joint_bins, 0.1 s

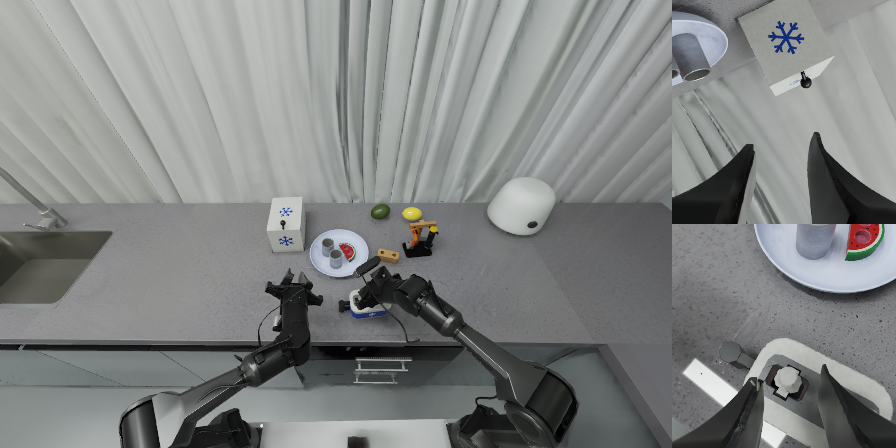R joints 38 84 -74 -2 46 5, 311 -48 142, 48 35 -80, 58 -81 -1, 29. L joints -56 73 -56 74 64 114, 323 150 212, 94 13 -33, 4 88 47, 29. Camera -64 31 822, 69 0 -73, -2 -100 -2

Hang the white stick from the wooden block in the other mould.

128 128 120 128 137 128 77 128 128 128 128 128 128 78
